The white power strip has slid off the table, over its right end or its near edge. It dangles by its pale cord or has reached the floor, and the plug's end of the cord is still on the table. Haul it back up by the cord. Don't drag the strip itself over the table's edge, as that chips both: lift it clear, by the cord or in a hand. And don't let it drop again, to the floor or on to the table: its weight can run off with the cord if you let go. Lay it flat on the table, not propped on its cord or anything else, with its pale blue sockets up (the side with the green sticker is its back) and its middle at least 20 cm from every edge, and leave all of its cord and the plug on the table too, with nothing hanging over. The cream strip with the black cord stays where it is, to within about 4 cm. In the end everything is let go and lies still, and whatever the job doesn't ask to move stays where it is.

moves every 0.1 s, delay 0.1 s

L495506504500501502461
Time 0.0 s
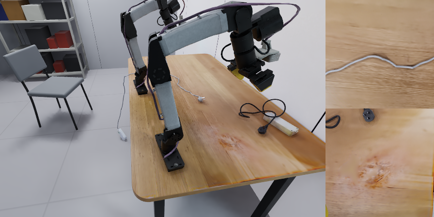C534 R580567386547587512529497404095 L525567555546588512528498404094

L489513509500501503461
L477528519499503507478
L468537524498505509500
L462543528498508509500
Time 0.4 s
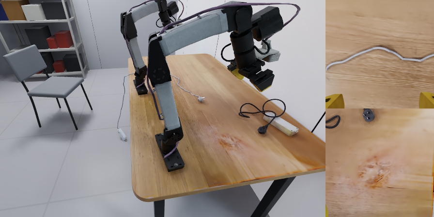C534 R580567386547587512529497404095 L518575561537592511531499405056

L461545529499511509500
L461547530499514509500
L462548532500515509500
L462550533500515510500
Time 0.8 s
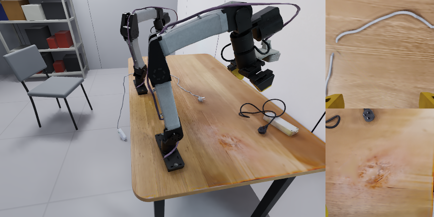C534 R580567386547587512529497404095 L502591571525597506528499404056

L462553535499515511500
L460553537499514512500
L458553539500514512500
L459551538501513512500
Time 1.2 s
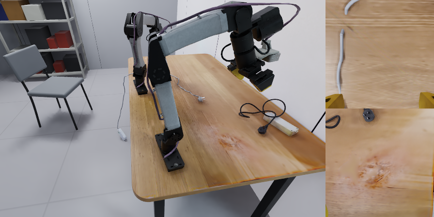C534 R580567386547587512529497404095 L488608582513599500520497402056

L460548536501513512500
L469538529501511510500
L476529522501509508500
L486516512501507505500
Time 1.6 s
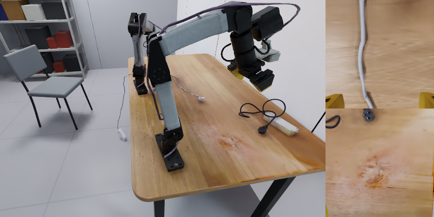C534 R580567386547587512529497404095 L478621592503600500512500401056

L492508503500505503500
L496504498499503502500
L497504495497502501500
L497504494497501501500
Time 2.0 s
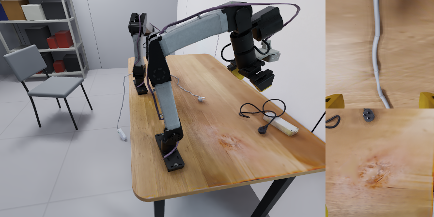C534 R580567386547587512529497404095 L476622595501600503508503400056

L497504493496500501500
L498504494497500501500
L498503495
L499502496
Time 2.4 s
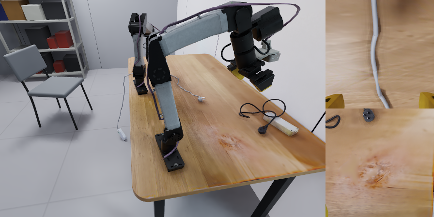C534 R580567386547587512529497404095 L476623594500600501507501400056

L499501497
L499500498
hold
hold
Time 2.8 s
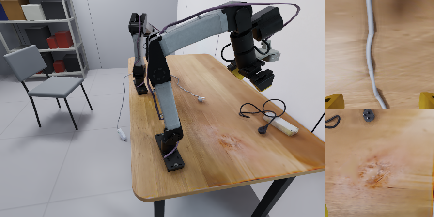C534 R580567386547587512529497404095 L476623593500600500508500400056

hold
hold
L500507502500500500494
L500514504500501500494
L500528508500502500500
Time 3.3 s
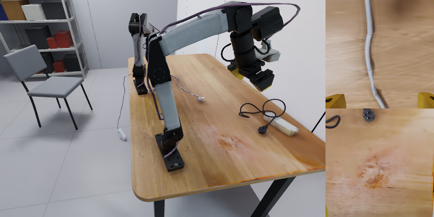C534 R580567386547587512529497404095 L475624593500600499507499400052

L499538513501503500500
L500539514503503499500
L501535515504502499500
L503526515506502499500
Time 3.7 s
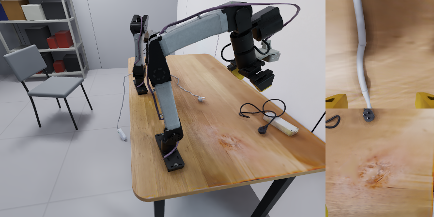C534 R580567386547587512529497404095 L474637593499600494505494400050

L503520514506501499500
L503518511505501499500
L502517509504500499500
L502512508504500499500
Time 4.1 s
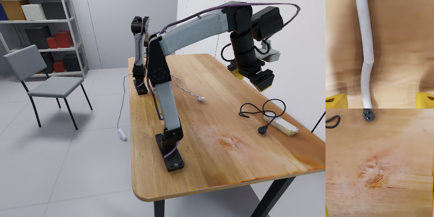C534 R580567386547587512529497404095 L475643595499600497505497400050

L502506507503500499500
L502505505502500499460
L502505505502500499460
L501505502501500499468
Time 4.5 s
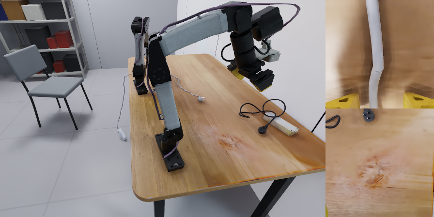C534 R580567386547587512529497404095 L475644597499600500505500400011

L501505499500500499489
L501505499500500499495
L501505498499500500496
L501505498499500500496
L500505498
L500505498
L500505498
L500505498
L500505498
L500505498
L501505498
L500505498
L500505498
L500505498
L500505498
L500505498
L501505498
L503498499
L506491499499499500496
L511479502500497500496
L514468504500496499496
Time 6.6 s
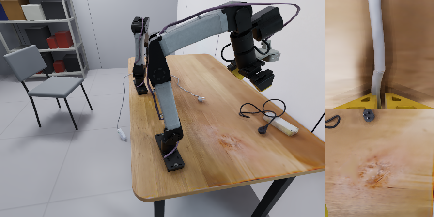C534 R580567386547587512529497404095 L475643596499600498505499400005

L520458508501495499496
L523453511503495498496
L527450511504495498496
L529449510505495497496
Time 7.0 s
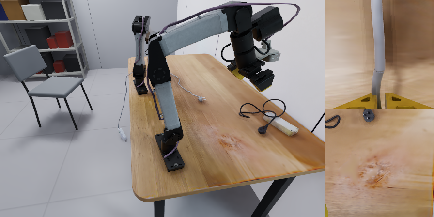C534 R580567386547587512529497404095 L480634599498600497508497400005

L533449511505495497496
L536449512506495496496
L547449519509496492496
L552451521509496491496
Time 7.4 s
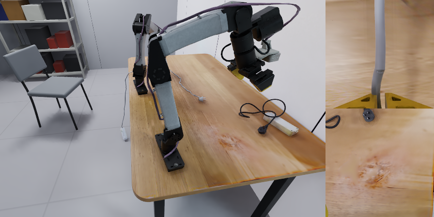C534 R580567386547587512529497404095 L487622601496600499511500401005

L551458517507495490496
L550464514506495490496
L562462518509495487496
L570458521511494485496
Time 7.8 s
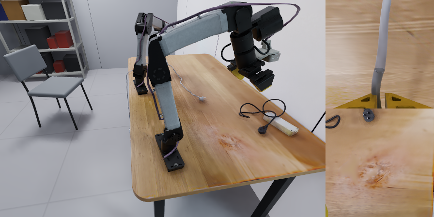C534 R580567386547587512529497404095 L498613606498600504514504401005

R500500509499496498461 L575459523512493483496
R500501517498491496461 L583458526514493480496
R499502534495482492479 L592455526516494477496
R498500545493476488500 L588457523515493477496
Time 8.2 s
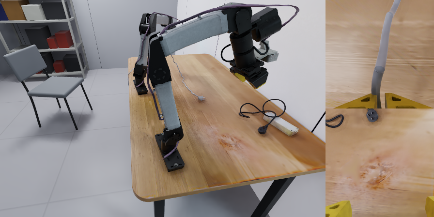C534 R581569391547587514536496407056 L514605610502600509520509402005

R498496552492472485500 L595457522517495473496
R500494553492471483500 L596456517517496472496
R503495553492471482500 L597458513517498471496
R504496553492470482500 L603455511519501468496
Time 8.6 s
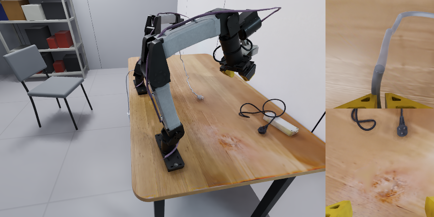C534 R578570410550583525563484424056 L536599614514597521525517405005

R504496554492470481500 L600457502518503468496
R504495555492470480500 L604456500519505466496
R504497557492470480500 L602455490517507466496
R505499559491470481500 L600455483516508467496
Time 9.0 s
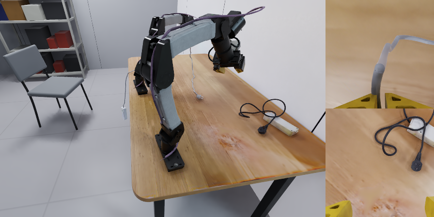C534 R577570428553577537581468451056 L557597611528592529523522405005

R504501560491470480500 L599453472515511468496
R503502561491470479500 L592454462512512471496
R500502561491470478500 L586455454509513472496
R499501562491471477500 L584453447508514472496
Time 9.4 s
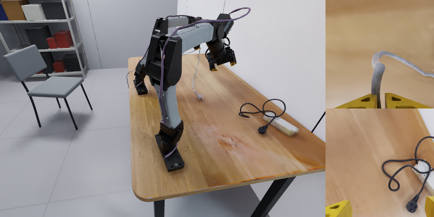C534 R575573447551572547585451482056 L577596600542585531516526405005

R498503563491472476500 L572457440505514476496
R497504563491473476500 L565459438503514478496
R496506562492474475500 L569454431503515475496
R495505562492475475500 L573449423502517472496
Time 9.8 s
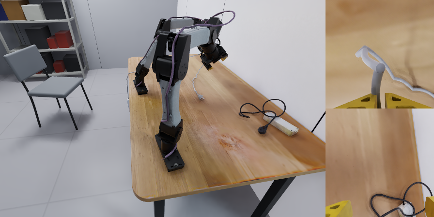C534 R572576467550567556574434513056 L584598583541588524504525403005

R493504562493476474500 L566447421501517472496
R492505562493477473500 L551451426499515476496
R491503563494478472500 L533458433498512481496
R491499563495478471500 L526458432497512483496
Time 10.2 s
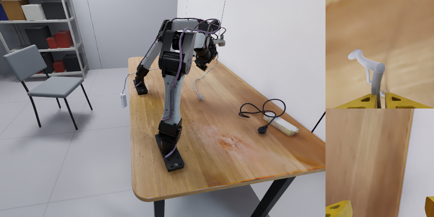C534 R567583486548562562552423537056 L597596559552584516490524403005

R491497564496478471500 L521458427497513484496
R491494564497478471500 L518453423496513483496
R490493564498478471500 L513452428495512484496
R489495564497478471500 L511452435495511484496
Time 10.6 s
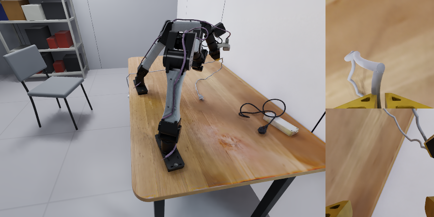C534 R562589504546555569521417552056 L599597538552585507477522405005

R490494555498482475500 L510454451495508485496
R492493545499485478500 L509456462496505486496
R496489528501491485500 L509457476496503486496
R500486516502495490500 L510457484497502486496
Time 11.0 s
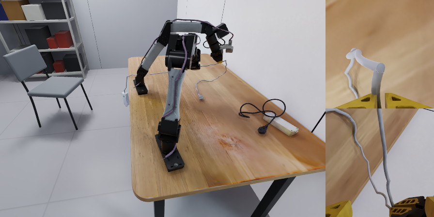C534 R558592518543550575495418557056 L599596526552585502471520406005

R501486510503498494500 L510457490497501485496
R501487508503499496500 L511457491497501485496
R500490507503500497500 L511457491497501485496
R500491506503500498500 L511457491497501485496
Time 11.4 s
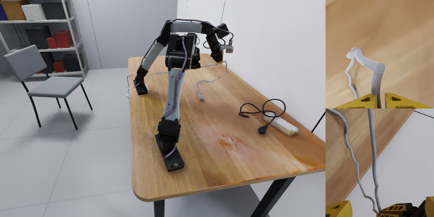C534 R559590519544548576491418557056 L599596526553585501471520406005

R500493505 L511459491497501486496
R499497504 L510468492498501488496
R499500502 L509480495499500492496
L508492498499500495496
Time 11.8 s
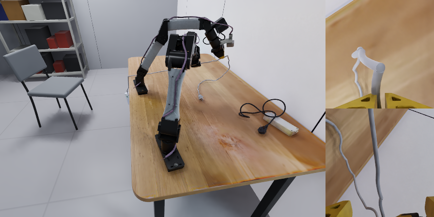C534 R559588520544545577490417555056 L600587524560580500472521406005

L509497498500500496496
L508497498500501497496
L508497498500501497496
L507498498500501497496
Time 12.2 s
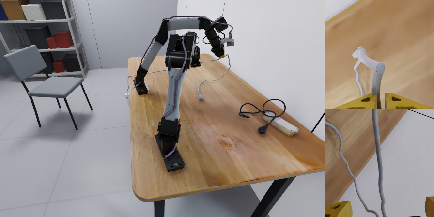C534 R559588520544545577490417555056 L600585524561579500473521406005

L507500498
L506501498
L506501498
L505502498
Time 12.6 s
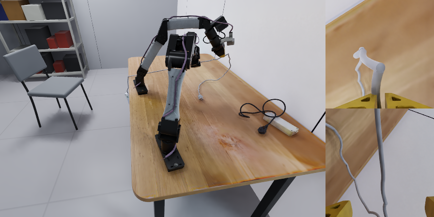C534 R559588520544545577490417555056 L601584524563578500473521406005

L503504499
L499507500
L495510503500499505496
L492513504501499506496
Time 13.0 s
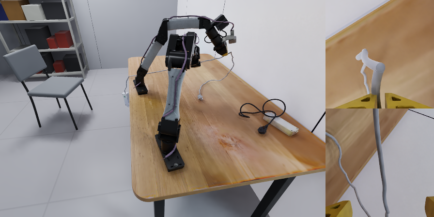C534 R559588520544545577490417555056 L604582523567574498473522406005

L492512504501499506496
L491511504501499506496
L491511504501499506496
L491511504501499506496
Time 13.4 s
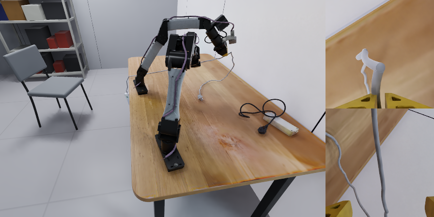C534 R559588520544545577490417555056 L604583523567575498473522406005

L492510504501499505496
L494509503501499504496
L496507503501499503496
L497505502
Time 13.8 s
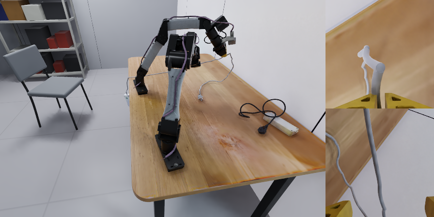C534 R559588520544545577490417555056 L602584523564577498472521406005

L498503502
L499503502
L499502502
hold
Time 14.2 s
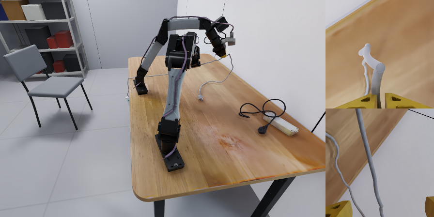C534 R559588520544545577490417555056 L602585523563577498472521406005

hold
hold
hold
hold
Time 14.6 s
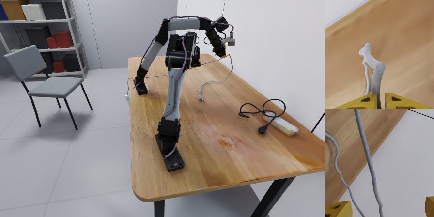C534 R559588520544545577490417555056 L602585523563578499472521406005

hold
hold
hold
hold
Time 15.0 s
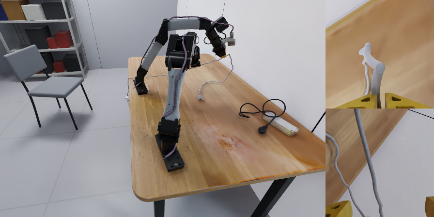C534 R559588520544545577490417555056 L602585523563578499472521406005

hold
hold
hold
hold
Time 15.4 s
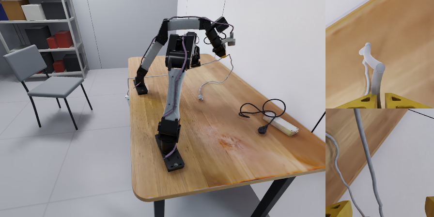C534 R559588520544545577490417555056 L602585523563578499472521406005

hold
hold
hold
hold
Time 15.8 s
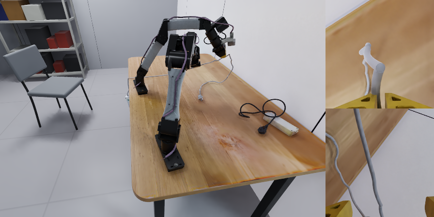C534 R559588520544545577490417555056 L602585523563578499472521406005

hold
hold
hold
hold
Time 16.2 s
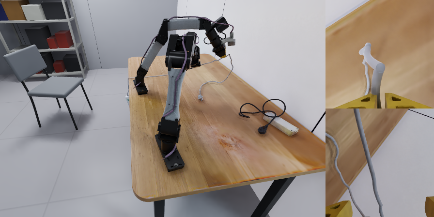C534 R559588520544545577490417555056 L602585523563578499472521406005

hold
hold
hold
hold
